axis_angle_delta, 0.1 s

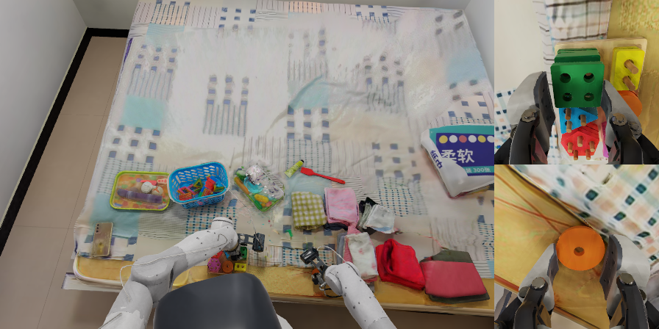R 286 -349 13, 24 14 -96, 51 -86 0, 42. L 384 -37 66, -4 -28 -96, -99 14 0, 46. Camera 55 -38 1428, 47 -3 -88, -6 -100 0

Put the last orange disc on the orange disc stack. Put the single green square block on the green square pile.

right position: 0.0 0.0 0.0; rotation: 0.62 0.28 0.73 0.1; gripper: 3.5
left position: 0.0 -0.1 -0.2; rotation: 0.86 0.50 0.06 0.1; gripper: 4.0
